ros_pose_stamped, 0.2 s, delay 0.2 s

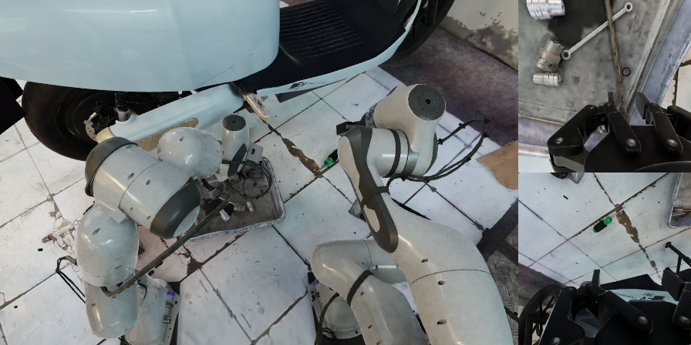R 355 -357 398, 49 2 -87, 0 100 3, 89. L 434 0 66, 8 1 -100, 90 43 7, 38. Camera -180 -39 1113, 51 -3 -86, -7 -100 0
right_pose: {position: {x: 0.3549, y: -0.3569, z: 0.3984}, orientation: {x: 0.004, y: 0.968, z: 0.013, w: 0.252}}
right_gripper: {position: 0.0887}
left_pose: {position: {x: 0.4340, y: 0.0000, z: 0.0660}, orientation: {x: 0.535, y: 0.844, z: 0.026, w: 0.028}}
left_gripper: {position: 0.0381}

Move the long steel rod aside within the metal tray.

left_pose: {position: {x: 0.4183, y: 0.0162, z: 0.0740}, orientation: {x: 0.473, y: 0.881, z: -0.001, w: 0.000}}
left_gripper: {position: 0.0383}
